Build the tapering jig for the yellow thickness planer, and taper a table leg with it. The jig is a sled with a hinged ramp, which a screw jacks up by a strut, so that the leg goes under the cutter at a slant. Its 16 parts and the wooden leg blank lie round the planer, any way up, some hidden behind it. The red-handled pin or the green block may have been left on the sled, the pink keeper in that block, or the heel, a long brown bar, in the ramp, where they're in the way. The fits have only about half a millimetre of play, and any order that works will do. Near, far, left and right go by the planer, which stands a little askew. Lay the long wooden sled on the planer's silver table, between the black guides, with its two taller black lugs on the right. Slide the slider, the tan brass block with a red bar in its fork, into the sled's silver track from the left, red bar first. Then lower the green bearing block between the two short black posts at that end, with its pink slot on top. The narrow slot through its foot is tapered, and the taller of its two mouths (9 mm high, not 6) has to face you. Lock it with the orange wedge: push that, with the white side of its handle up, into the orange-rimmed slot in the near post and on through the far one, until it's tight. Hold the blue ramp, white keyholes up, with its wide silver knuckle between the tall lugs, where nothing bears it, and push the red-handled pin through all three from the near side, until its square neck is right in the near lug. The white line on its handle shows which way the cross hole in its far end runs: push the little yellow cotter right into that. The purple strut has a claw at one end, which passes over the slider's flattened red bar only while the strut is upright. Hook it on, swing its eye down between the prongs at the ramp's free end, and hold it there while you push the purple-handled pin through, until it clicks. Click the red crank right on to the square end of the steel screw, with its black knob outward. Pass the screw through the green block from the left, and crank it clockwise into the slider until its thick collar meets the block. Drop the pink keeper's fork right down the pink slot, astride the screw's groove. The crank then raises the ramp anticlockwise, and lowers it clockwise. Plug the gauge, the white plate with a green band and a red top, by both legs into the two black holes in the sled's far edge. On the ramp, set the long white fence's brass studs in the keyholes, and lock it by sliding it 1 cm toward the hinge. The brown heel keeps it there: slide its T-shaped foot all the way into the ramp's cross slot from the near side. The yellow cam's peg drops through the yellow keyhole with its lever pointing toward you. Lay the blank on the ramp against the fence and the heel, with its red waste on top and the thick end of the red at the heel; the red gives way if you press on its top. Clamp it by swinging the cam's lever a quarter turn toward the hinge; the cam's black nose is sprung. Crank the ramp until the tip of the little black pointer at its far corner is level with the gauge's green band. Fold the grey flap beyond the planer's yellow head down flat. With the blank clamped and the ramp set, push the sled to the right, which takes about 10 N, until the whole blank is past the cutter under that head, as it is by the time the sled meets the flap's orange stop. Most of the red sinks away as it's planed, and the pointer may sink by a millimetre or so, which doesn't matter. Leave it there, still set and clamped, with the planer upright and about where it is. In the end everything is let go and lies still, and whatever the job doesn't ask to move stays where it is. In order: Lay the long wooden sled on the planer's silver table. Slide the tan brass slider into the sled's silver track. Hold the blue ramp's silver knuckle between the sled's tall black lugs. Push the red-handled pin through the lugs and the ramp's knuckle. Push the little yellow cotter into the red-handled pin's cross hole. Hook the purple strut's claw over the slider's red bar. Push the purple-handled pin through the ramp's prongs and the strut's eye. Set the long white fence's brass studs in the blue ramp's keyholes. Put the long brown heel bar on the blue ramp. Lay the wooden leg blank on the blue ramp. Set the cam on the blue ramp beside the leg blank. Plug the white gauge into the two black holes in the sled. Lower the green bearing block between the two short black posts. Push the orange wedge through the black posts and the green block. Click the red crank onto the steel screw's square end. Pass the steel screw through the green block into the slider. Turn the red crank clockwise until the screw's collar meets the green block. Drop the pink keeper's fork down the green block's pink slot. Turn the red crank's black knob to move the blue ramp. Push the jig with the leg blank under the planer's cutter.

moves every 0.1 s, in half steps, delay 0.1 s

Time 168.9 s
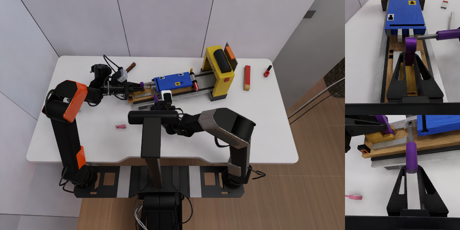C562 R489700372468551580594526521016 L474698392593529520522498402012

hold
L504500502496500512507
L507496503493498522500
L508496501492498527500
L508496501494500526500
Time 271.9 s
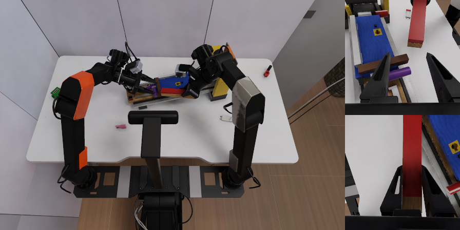C562 R516682373448585507527509596026 L492684381593533483486488402053

R502496499 L539484485500510500500
R502496499 L532488487498508501500
L531490488498506501500
L531488488500506500500
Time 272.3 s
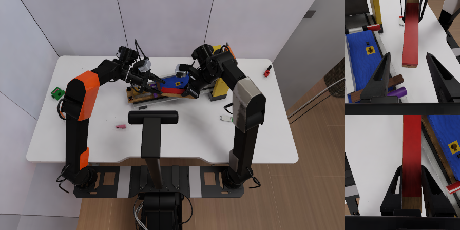C562 R516682373448585507527509596026 L499680379592532477480488403053

L525490490
L520492493500504500500
L515494494
L515496494500504500500
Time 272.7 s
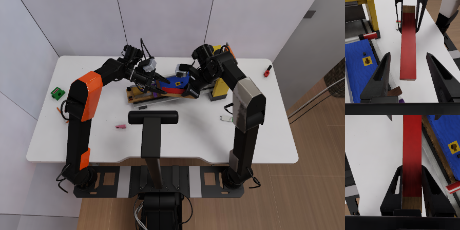C562 R516682373448585507527508596026 L503678377591532475477489403053

L514496495
L514496495498504501500
L514496495
L509500499
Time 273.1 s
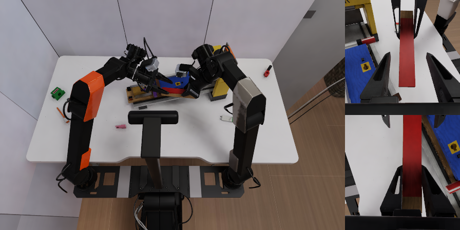C562 R516682373448585507527508596026 L505677376591532473475488404053

L504502499
hold
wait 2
L509508496500502497500
L518514495501504494500
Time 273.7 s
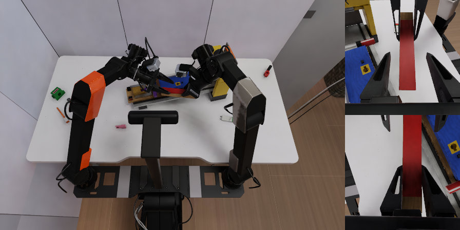C562 R516682373448585507527508596026 L506677376591532473475489404053

L523516491501502494500
L521516492
L516512491
L509504496
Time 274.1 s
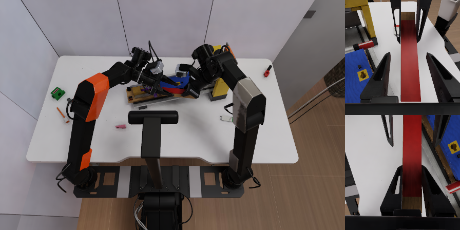C562 R516682373448585507527508596026 L510680375591529472474489404053

L510504498
L512504496
L515506494
L515506494
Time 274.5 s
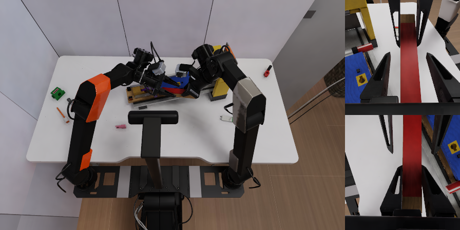C562 R516682373448585507527508596026 L512680374591529472474490404053

L509504496
L503504498500502500460
L500502500500500500460
L501502502500500500462
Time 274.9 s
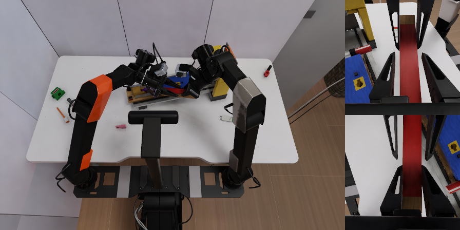C562 R516682373448585507527509596026 L513681374591529472473490404026

L500500500500500500475
L500500500500500500475
L500500500500500500475
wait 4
R500500500500500500518
R500500500500500500518
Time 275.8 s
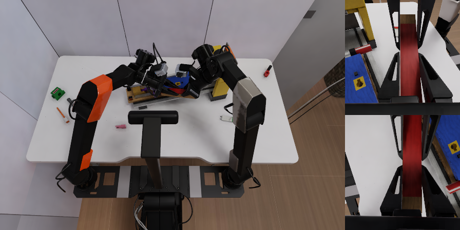C562 R516682373447585507527508596028 L513681374591529472473490404026

R500500500500500500514
hold
hold
hold
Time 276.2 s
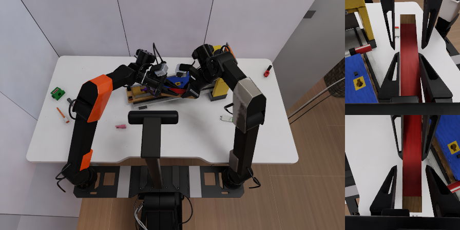C562 R516681373447585507527508596042 L513681374591529472473490404026

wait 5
R510488500
R519478499
R522470500
R519466496
R509478499
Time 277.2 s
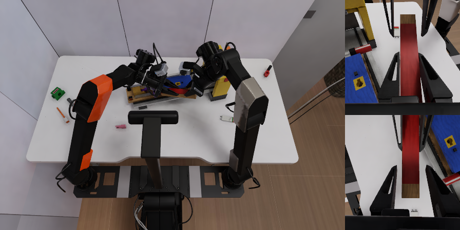C562 R520676372448585508527508596042 L513681374591529472473490404026

R501494502
hold
hold
hold
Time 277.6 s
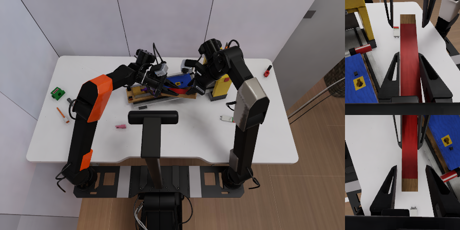C562 R520675373448585508527508596042 L513681374591529472473490404026

hold
L510504510502486506490
L522506521505472514490
L515500536506468515490
L504492548508468514490
L494490565508470511490
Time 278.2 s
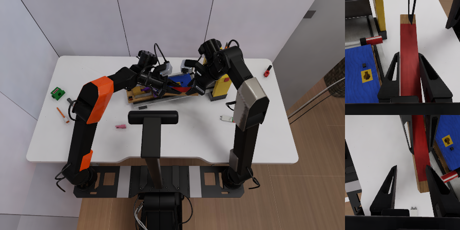C562 R520675373448585508527508596042 L516684381591541493497490401026

L487492572508472511490
L488498567505476511490
L485506569502478510490
L484508575502478510490
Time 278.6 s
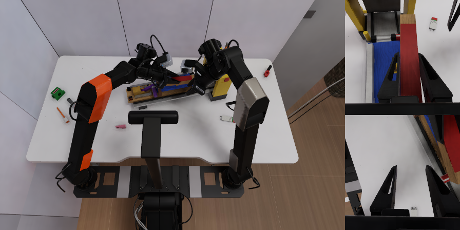C562 R520675373448585508527508596042 L514682393587548509514495401026

L486508561502484506490
R498508504508510504500 L491522536501492502490
R494516509517522510500 L495536518500494503490
R497516502522526511540 L495526511
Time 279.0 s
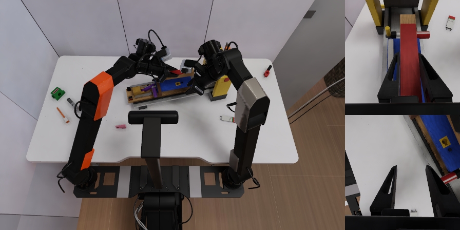C562 R520679376446583515535506594042 L513685401585550517521497402026

R496504498526526513540 L496510505
R494502499527526515540 L498500504
R496506501526526513522 L499494506
R496508501526526513509 L498494504
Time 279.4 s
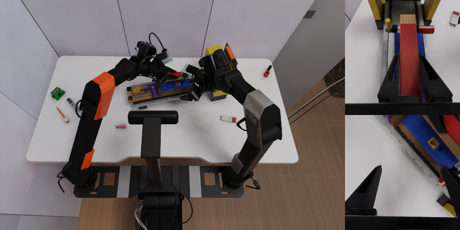C562 R519682378445574539553495585096 L513688401584551517522496402026

R494510502526526513500 L498496504
R494512502526526513500 L498496504
R494514502525526514500 L498496504
R495516503524526513500
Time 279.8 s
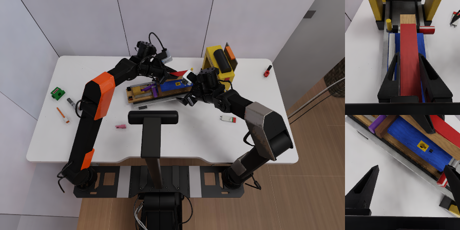C562 R518685380450560562570487570097 L512688402584551517522496403026

R493520505522526511500
R491520504521524512500
R491522504521524512500
R492526506521526512500
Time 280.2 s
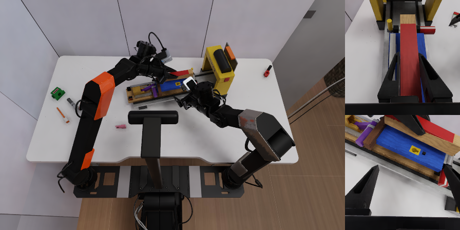C562 R517687382459544580584483552097 L512687402584551517522496403026

R492532506520526511500
R491532504517522510500
R491532504513518508500
R491528504511516505500
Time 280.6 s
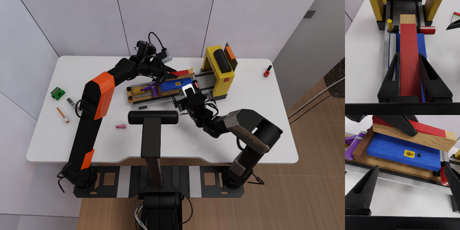C562 R517691384471529591593485534097 L512687402584551517522496403026

R491526504511516505500
R492526503512516506500
R492528503512516506500
R494526502505510504500
